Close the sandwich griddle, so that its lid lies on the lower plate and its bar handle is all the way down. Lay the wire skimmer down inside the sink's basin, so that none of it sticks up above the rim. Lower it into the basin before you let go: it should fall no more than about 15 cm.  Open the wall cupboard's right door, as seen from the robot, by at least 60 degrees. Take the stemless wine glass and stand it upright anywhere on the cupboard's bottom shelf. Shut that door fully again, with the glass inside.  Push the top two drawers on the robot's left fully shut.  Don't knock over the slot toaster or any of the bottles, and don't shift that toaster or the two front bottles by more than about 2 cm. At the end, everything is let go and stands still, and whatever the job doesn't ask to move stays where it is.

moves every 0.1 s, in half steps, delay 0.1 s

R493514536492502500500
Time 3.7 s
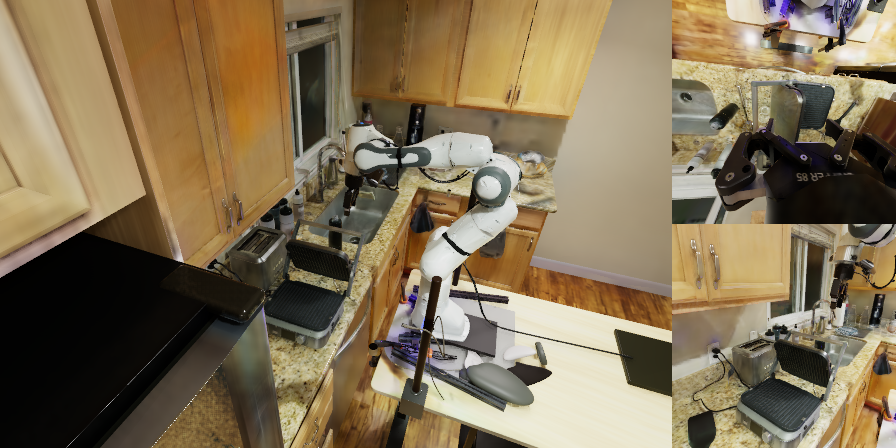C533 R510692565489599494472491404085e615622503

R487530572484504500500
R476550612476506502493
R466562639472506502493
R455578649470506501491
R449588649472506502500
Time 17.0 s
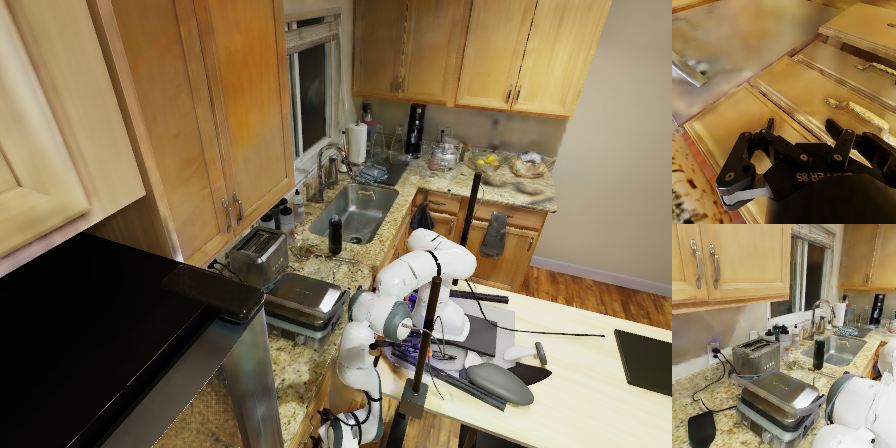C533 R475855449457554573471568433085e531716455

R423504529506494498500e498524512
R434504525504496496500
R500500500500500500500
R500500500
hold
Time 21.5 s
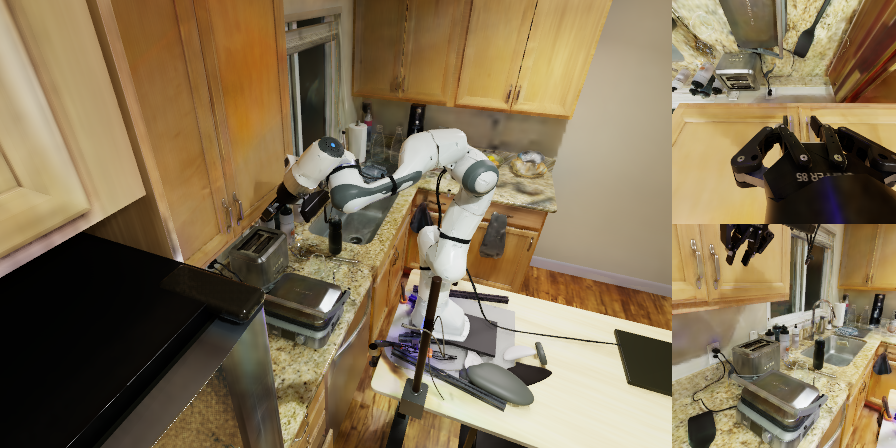C533 R439650501441576527460501408041e594617510

R409440530498494498500
R436466515498494498500
R460484501500494496500
R476492498500494496500
R484492498500494496500
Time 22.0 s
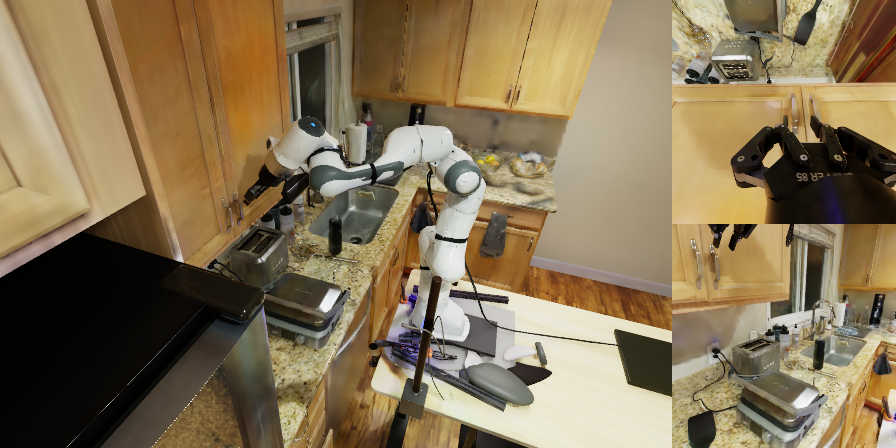C533 R430643505441576527460500408041e584617509

R486492498500494498500
R488494498
R490498502
R494500502
R498502502
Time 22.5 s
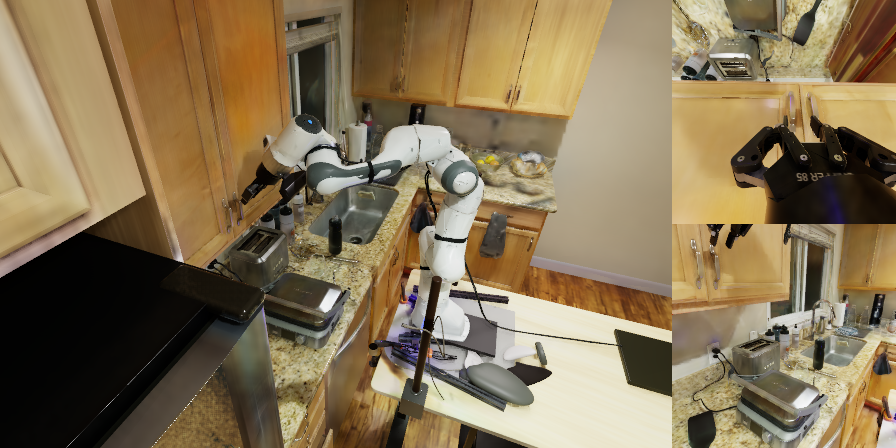C533 R428642505441577525462501407041e582617509

R500500502
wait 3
R486526510
R470550521498502500500
R458566525
R450574525
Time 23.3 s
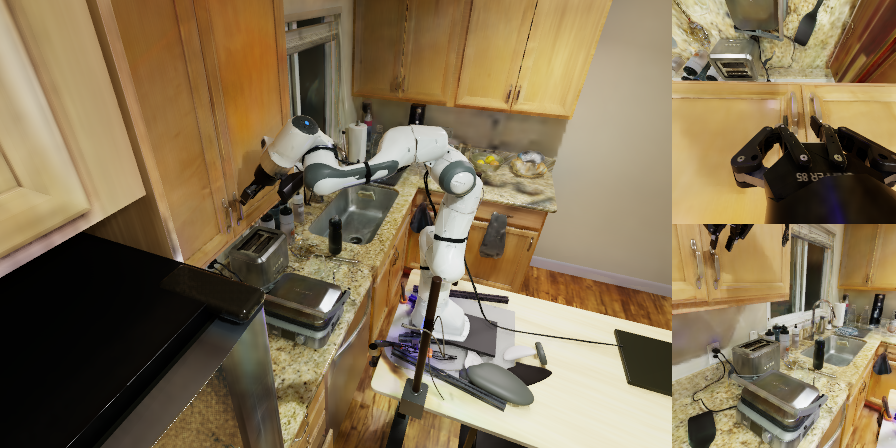C533 R425646507442577526461501408041e580617509

R454564519
R462550513
R476530508498498506500
R486516504498498506500
R494506502500498506500
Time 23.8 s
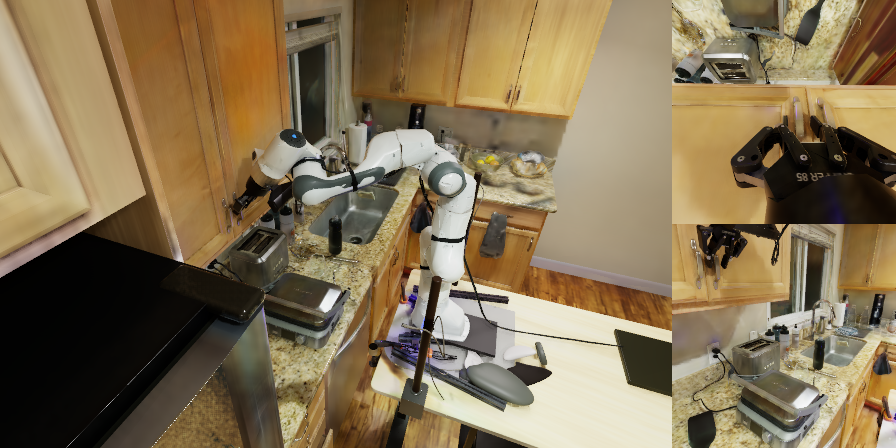C533 R419655510443578525461501408041e574618509

R498504500
R498504500500498506460
R498504500500498506460
R500506500500500504463
R502506502500500504473
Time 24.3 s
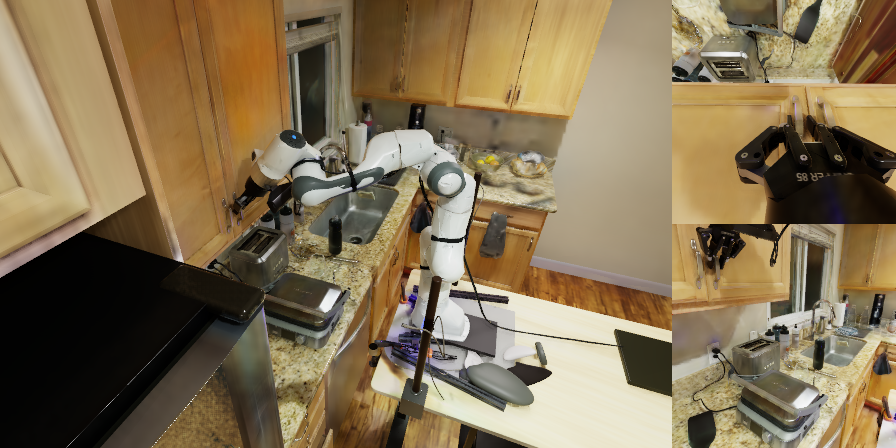C533 R418655510441577525462500408018e574618509

R504504498500500502482
R502504496500500502485
R502504496500500502485
R502504496500500500485
R502504496
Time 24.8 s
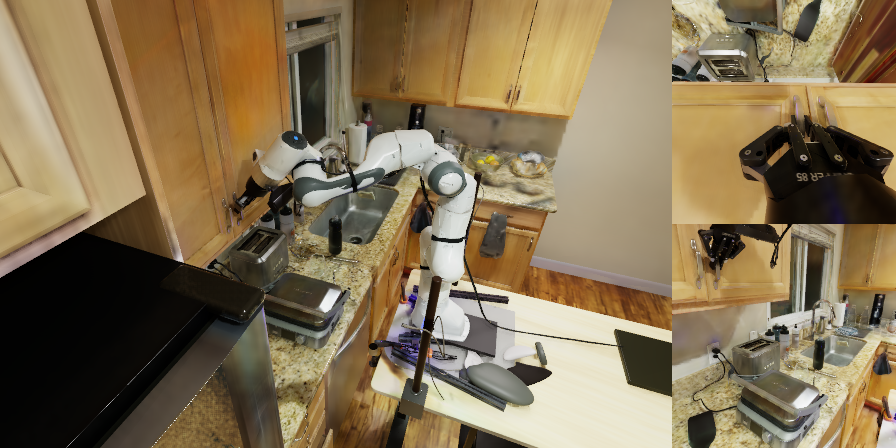C533 R418655510440576524462500407015e575618509

R502504496
R502504496
R502504496
R530504489500496498490
R556504481498492498490
R605504472498484496490
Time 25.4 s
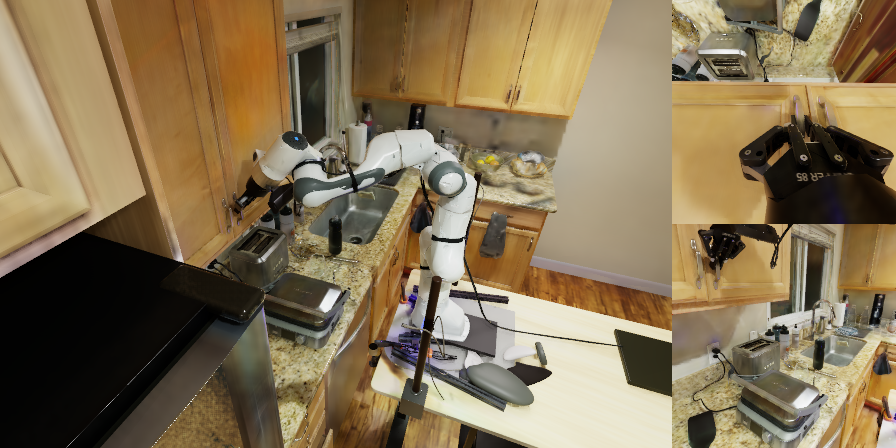C533 R418655510439576524463500407015e578617509

R651504463498476492490
R691504463496470490490
R715504468496468488490
R724504482496466490490
R722504494496468490490
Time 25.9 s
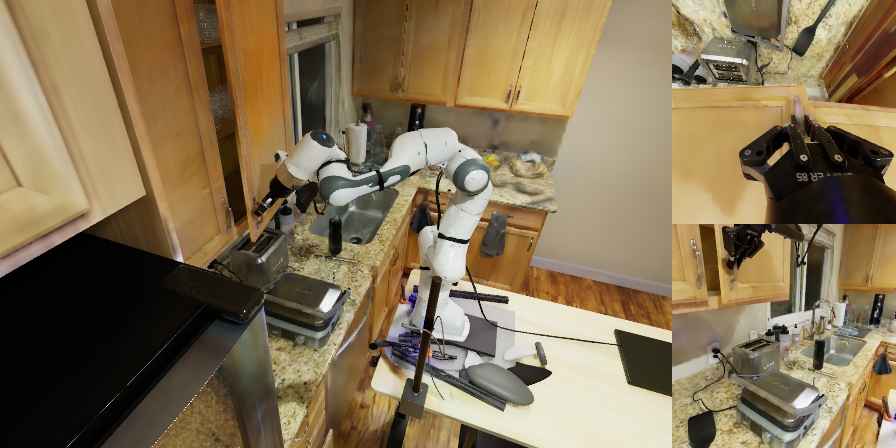C533 R442656505439578515477501403015e599619513

R712502510496468492490
R702502521496468492490
R693502535496466492490
R691500547498466492490e661608551
R687500561498466492490e651618547
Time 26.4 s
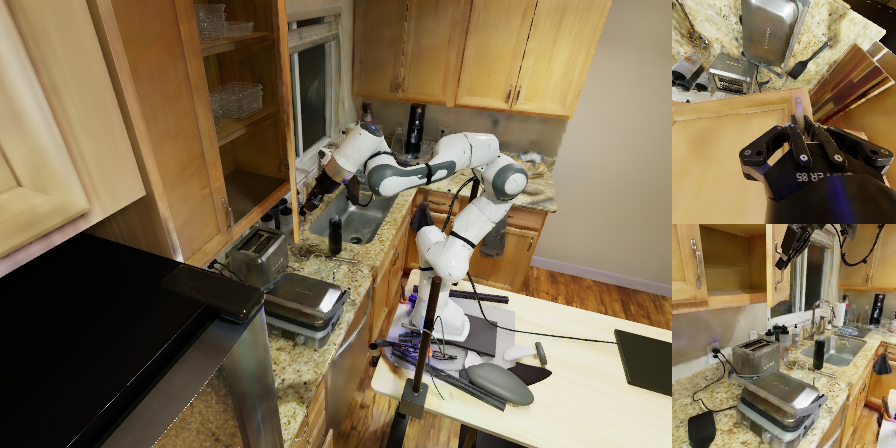C533 R476656508441581503497501400015e630630523

R683500571498468492490
R677500585498468494490
R670498595498468496490
R662498607498466498490
R656498617500468500490
